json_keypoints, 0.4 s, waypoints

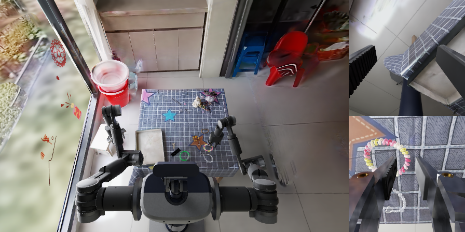R 460 -281 37, 0 0 -100, -1 -100 0, 26. L 446 413 159, -9 -1 -100, 66 -75 -5, 74. Camera -157 -2 1401, 55 1 -84, 0 -100 -1
{"right": {"points": [459.8, -280.8, 157.4, 459.8, -257.7, 37.4, 459.5, -303.3, 37.3]}, "left": {"points": [456.4, 414.1, 278.2, 477.0, 377.2, 156.4, 415.2, 447.9, 160.8]}}

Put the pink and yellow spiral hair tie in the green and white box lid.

{"right": {"points": [459.3, -280.4, 141.7, 459.7, -256.5, 21.7, 459.6, -304.4, 21.7]}, "left": {"points": [456.3, 414.1, 278.2, 476.7, 377.4, 156.5, 415.4, 447.7, 160.8]}}
